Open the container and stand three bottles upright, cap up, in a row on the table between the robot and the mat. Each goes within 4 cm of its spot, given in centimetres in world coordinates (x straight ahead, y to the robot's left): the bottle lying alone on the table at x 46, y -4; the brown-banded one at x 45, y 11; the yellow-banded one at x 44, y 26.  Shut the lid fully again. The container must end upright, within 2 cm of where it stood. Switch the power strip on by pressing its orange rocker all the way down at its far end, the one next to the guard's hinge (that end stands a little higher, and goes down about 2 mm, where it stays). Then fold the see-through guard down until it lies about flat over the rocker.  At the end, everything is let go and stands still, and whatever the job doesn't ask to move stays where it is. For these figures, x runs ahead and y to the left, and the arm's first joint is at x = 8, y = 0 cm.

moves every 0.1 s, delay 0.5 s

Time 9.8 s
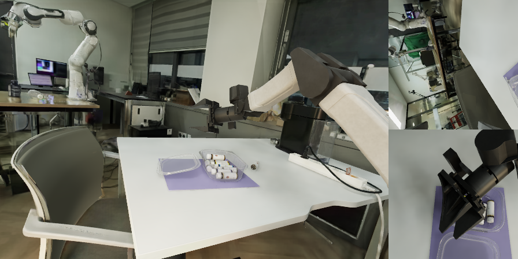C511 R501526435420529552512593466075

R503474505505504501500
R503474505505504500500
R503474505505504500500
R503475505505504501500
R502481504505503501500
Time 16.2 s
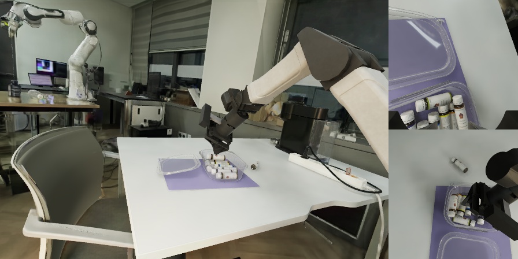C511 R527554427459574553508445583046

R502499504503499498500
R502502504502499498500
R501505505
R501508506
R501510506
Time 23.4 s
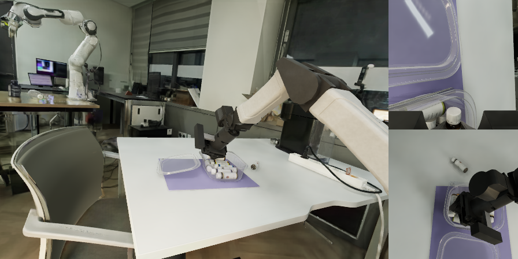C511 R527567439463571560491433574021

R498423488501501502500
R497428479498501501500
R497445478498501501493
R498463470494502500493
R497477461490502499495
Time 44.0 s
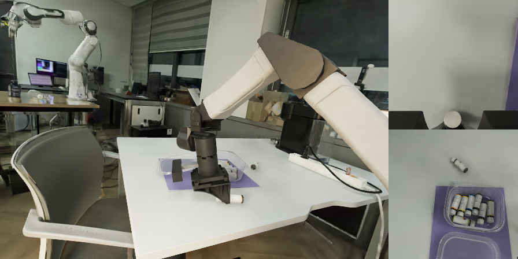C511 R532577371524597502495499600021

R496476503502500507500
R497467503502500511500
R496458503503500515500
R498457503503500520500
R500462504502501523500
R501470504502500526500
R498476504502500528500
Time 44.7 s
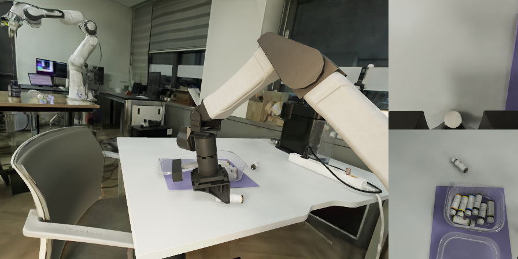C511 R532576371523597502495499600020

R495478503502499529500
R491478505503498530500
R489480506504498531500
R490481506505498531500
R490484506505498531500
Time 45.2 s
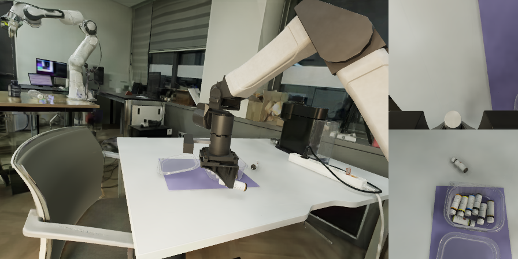C511 R533563371501600502499498600020

R490485506506498531500
R489486507506498531500
R489485507507498531500
R489487507507498531500
R489489507506498531500
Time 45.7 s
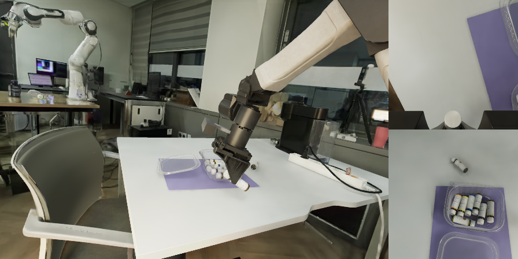C511 R533559370470595502504500600020

R490489506506498531500
R490489506506498531500
R491487506507498531500
R491486506507499531500
R492487505507499530500
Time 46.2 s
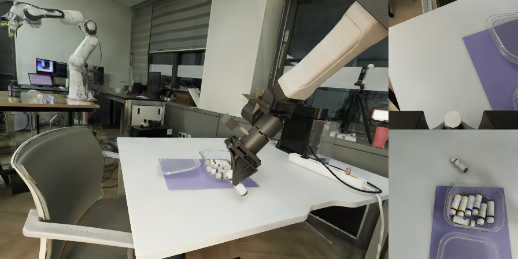C511 R533559370441581502507503600020

R493489504506500529500
R494494503504499526500
R495498502503499523500
R496501502504499518500
R497502501504499513500
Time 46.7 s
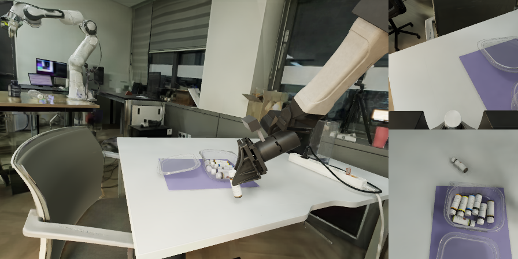C511 R533557371418556506509503600020

R498501501504499509500
R499502501504499507500
R501504500503500505500
R502507498501500504500
R503508497500500504500
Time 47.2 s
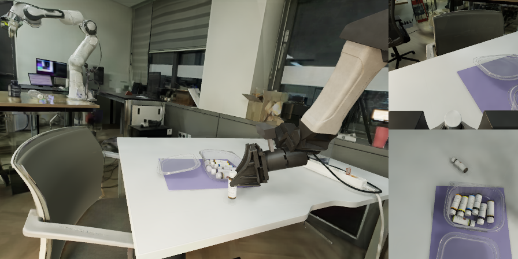C511 R532558371406534508510504599020

R503506497501500503500
R503503497
R502500497
R502500496
R502500496
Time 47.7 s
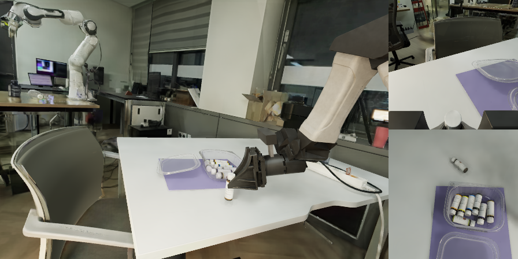C511 R531560372404528508509502600020

R503501495
R502501496
R502500498
hold
hold
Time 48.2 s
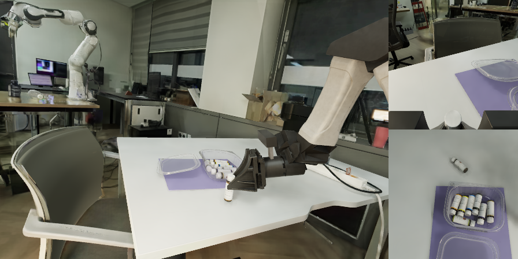C511 R531561373404527509509501600020

hold
hold
R500501500499500500531
R500501500499500500531
R500501500499500500521
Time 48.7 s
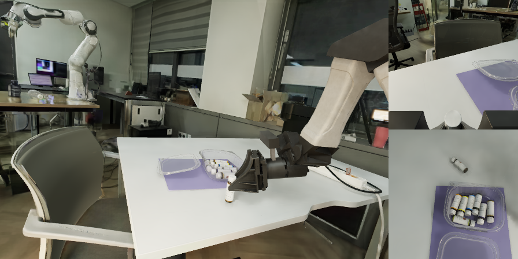C511 R532561372404526509509501600020

hold
hold
hold
hold
hold
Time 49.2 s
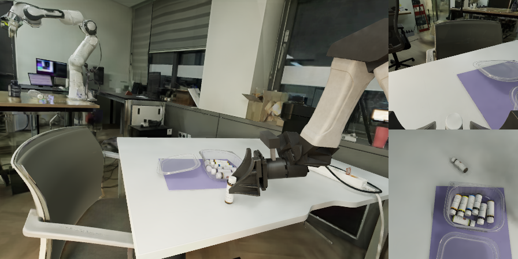C511 R532561372404525508509502600051

R500487503502501500500
R500473504503500500500
R500459504504500500500
R500447504504500500500
R500445510506501497500
R500450515505501494500
R501467523503502487500
R502482529502502481500
R504491533503503476500
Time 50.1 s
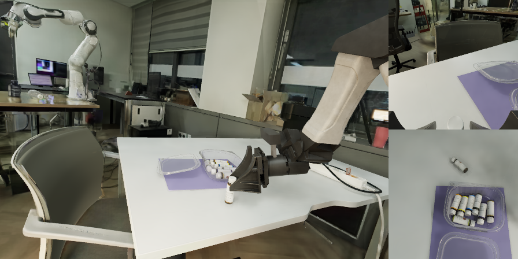C511 R532557371404525508509503600050

R504497533504503473500
R505506532503503471500
R507514531502503469500
R509516531502503469500
R510514532503503469500
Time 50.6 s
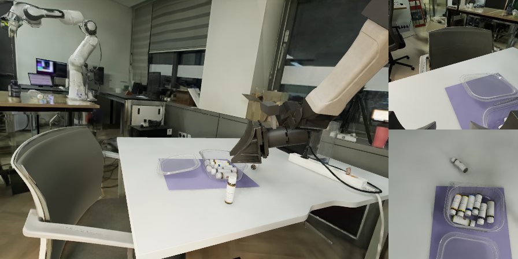C511 R532541381406532512511495599050

R510512534504503469500
R511510535505503469500
R511513535506502469500
R512516534505502469500
R512523532505502469500
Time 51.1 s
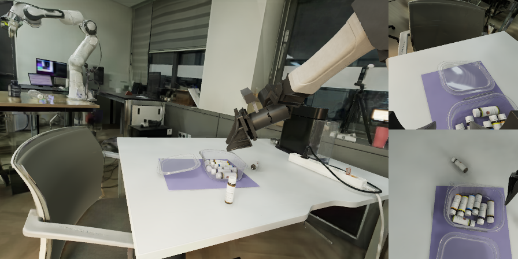C511 R531540398419556518511485598050

R513527530504502470500
R512524519503501475500
R512521515502501478500
R511516512502500482500
R508511515503500484500
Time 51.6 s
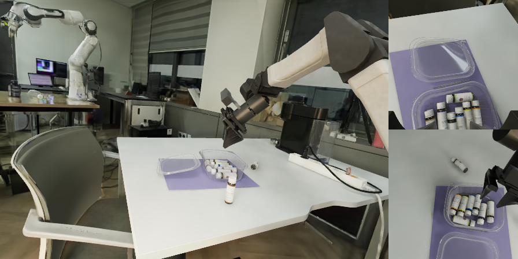C511 R531543415440576526508473596050

R505509512503499486500
R503507507502499488500
R502507502502498490500
R501506501501498492500
R500507501501498493500
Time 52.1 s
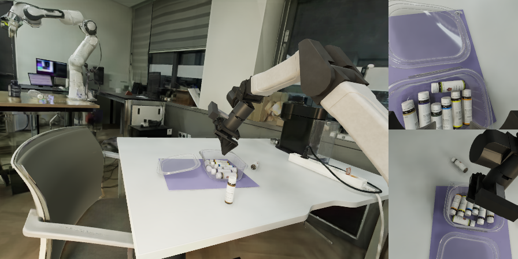C511 R534554425459586529504470595050

R500508502501498494500
R500509502501498494500
R499506504502498495500
R498502504502498495500
R498498504503497496500
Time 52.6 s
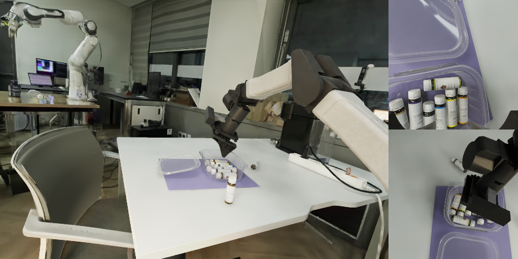C511 R534557428465588531502468595050

R498496504503497496500
R498495503503498496500
R498495503503498496500
R498495503503498496500
R498496502502498497500
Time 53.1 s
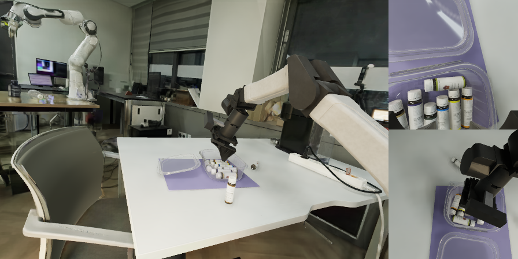C511 R535561428466589529502469595050

R498498501501498497500
hold
R502504497
R503505496
R502504496
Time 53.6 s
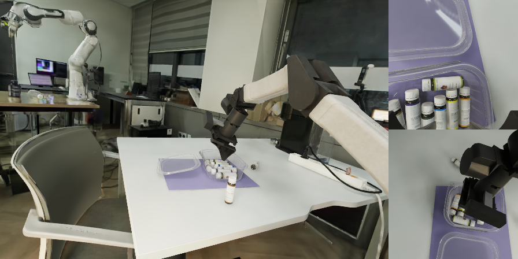C511 R535560429468589531500467595050

R501504497
R501503498
R501502499
R500502499
R500502499
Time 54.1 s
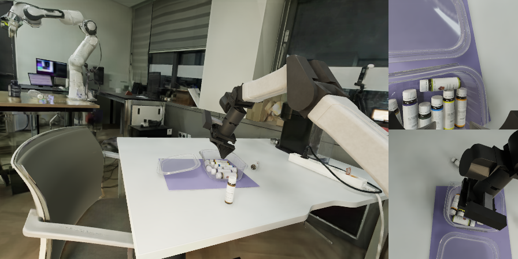C511 R534559430469590532498466594050

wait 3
R499505500500501501477
R499508501500501501477
R497513502500500500491
R496516503500500500510
R495516504
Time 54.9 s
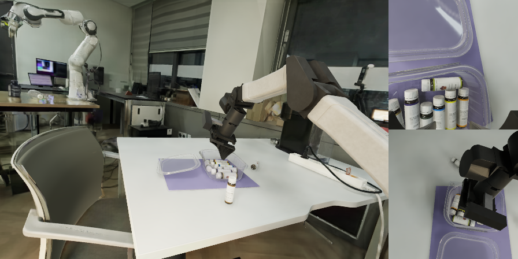C511 R534560429469590531498467594050

R494510507
R493504511504500502500
R492499513505500502500
R492497516506500503500
R492496518506500503500
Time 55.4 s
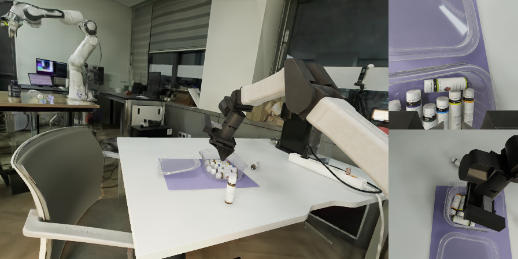C511 R535564428470591528498470595026

R492495517506500503500
R493493515506501502500
R494492513506501502500
R494492513506500502500
R494492513506500503500
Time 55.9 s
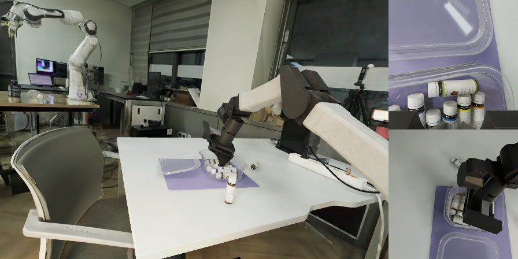C511 R535570428471592526497472596026

R494492513506500503500
R494492512506500503500
R494492512505500502500
R495492511505500502500
R496493509504500502500
R498494505
R499495502
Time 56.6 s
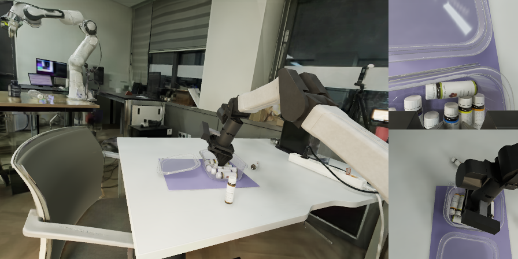C511 R534570429471592526497472596027

R500496501
R500496500
R500497499
R500497499
R501497499
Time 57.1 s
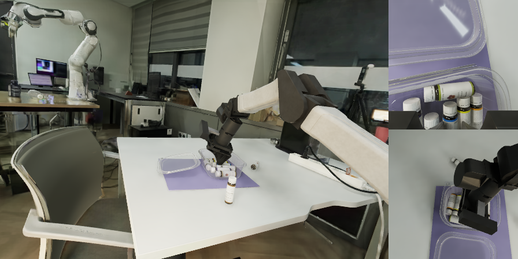C511 R533570432469590530498468595027

R501497499
R500497499
R500497499
R501497499
R500497499
R501497499
R501503498499500499500
R501508496498500499500
R502510496
R502514495497500499500
R502517494496500498500
R503518494496500498500
R503518494496500498500
R502518494496500498500
R502517494496500498500
R502515495497501499500
R502514496
R501513497498500499500
R500512498499500500500
R500511499500500500500
R500512499
R500512499
R500511499
R500510499
R500510499
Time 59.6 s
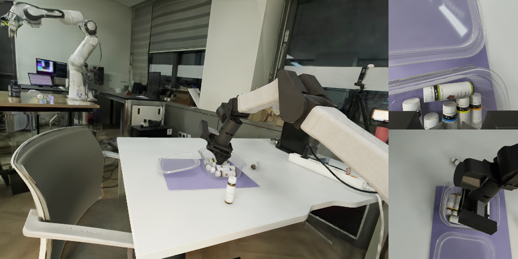C511 R533570432469590531498467594027

R500507499
R500507499
R501507498
R501507498
R501507497
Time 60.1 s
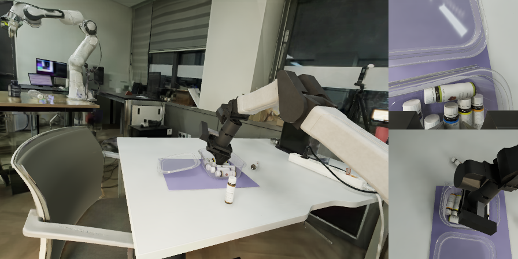C511 R533571432469590531498467594027

R501507497
R501507496
R501506496
R501506496
R501506496
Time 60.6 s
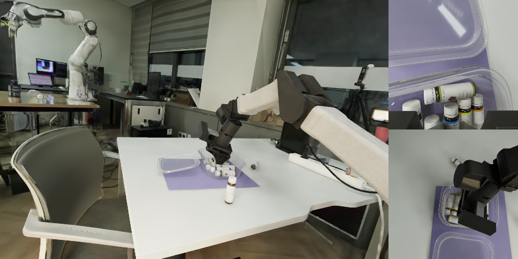C511 R533571433469589532498466594027

R501503497498500499495
R500500499498500499495
R500500499498500499494
R501499499498500499494
R501500498498500499495
R501500498498500499494
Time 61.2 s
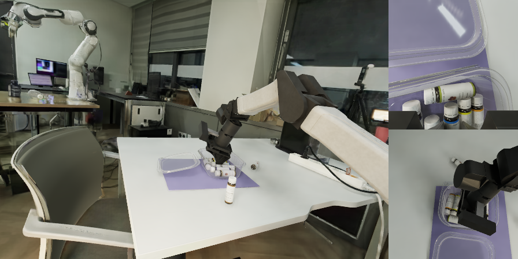C511 R533571433469589532498465594027

R501500498498500499495
R501499498498500499495
R501499498499500499507
R501499498
hold
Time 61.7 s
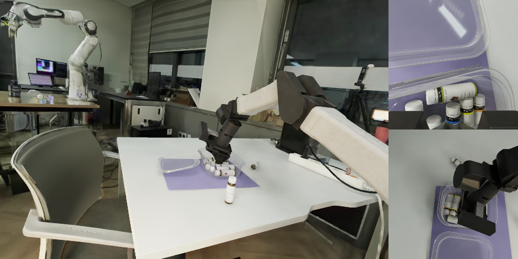C511 R532571433469589532498466594020

R501499498
hold
hold
hold
R500500498499500500514
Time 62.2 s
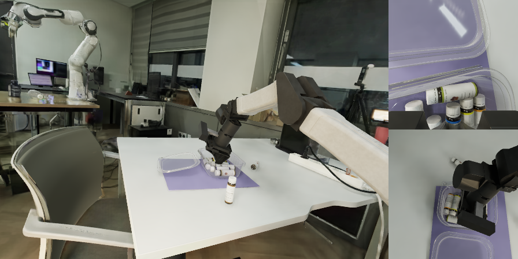C511 R532571433469590532498466594020

R500500498499500500510
R500500498499500500506
hold
hold
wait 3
R500500500
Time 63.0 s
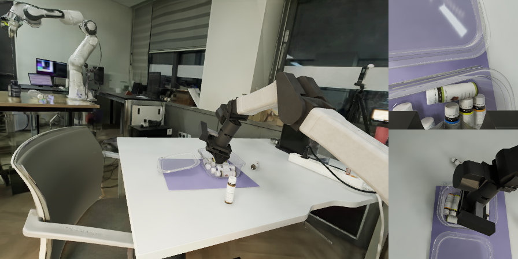C511 R532571433469590532498466594028

R500501501
R500503501
R500505501
R500505501
R500505501
R500505501
R500505501
R500505501
R500505501
R500505501
R500505501
R500504501
R500504501
R500504500
R500504500
R500504500
R500504500
R500504500
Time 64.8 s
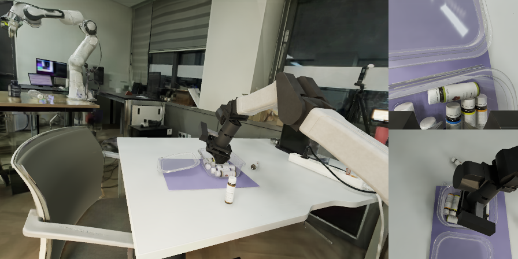C511 R533571432469590531498467594030

R500503500
R500503500
R500503500
R500503500
R500502499500501500495
R500500499500500500495
R501501497499500500494
R501501495498500500494
R501501495498500500495
R501500496498500500494
R501500496498500500495
R501500496498500500495
R501500496498500500507
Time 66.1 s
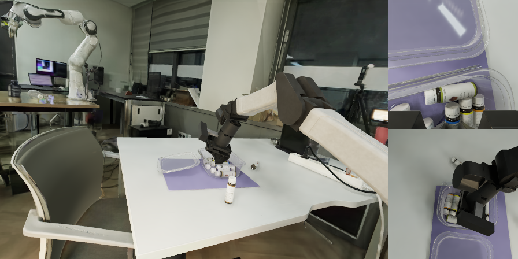C511 R532571433469589533498465594022

R501500496
R501500496
R501500496
R501500496
R501500496
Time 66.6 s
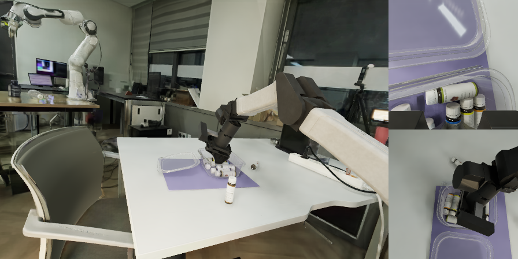C511 R532572433469589533498465594020

R501500496
R501500496498500500514
R501500496498500500509
R500500496
hold
R499498500
R500496501
R499496501
R499496501
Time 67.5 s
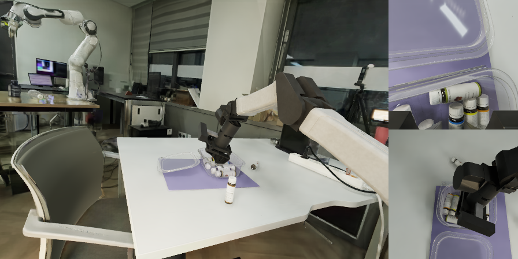C511 R532572432470590531498467594029

R498484504503500501500
R497470507505500502500
R497462505505500502500
R498454504505500502500
R499442502504500502500
R499430501504500501500
R501423493502498500500
R502423486502497499500
R506435473498494497500
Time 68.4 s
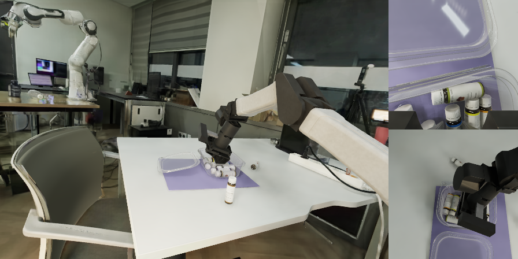C511 R533573432470590530498468595028

R507444465496492495500
R506455465496491494500
R505464463495490494500
R505469465496490494500
R505469469497491494500
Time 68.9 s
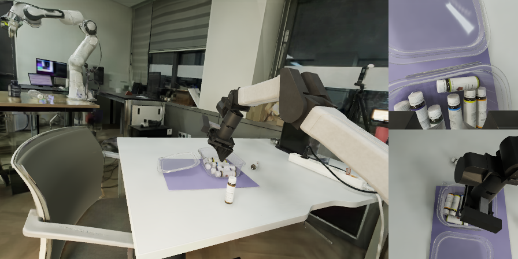C511 R534563428472593525497474596028

R505466478500492496500
R503469490503493497500
R502475496504494498500
R501479500505496498500
R501481501506496499500
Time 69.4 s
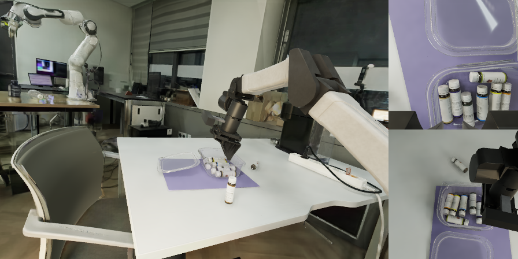C511 R537557412478597508488489599028

R500482502506496499500
R499482505507496499500
R498478509508496500500
R498479509508496500500
R498479509508497500500
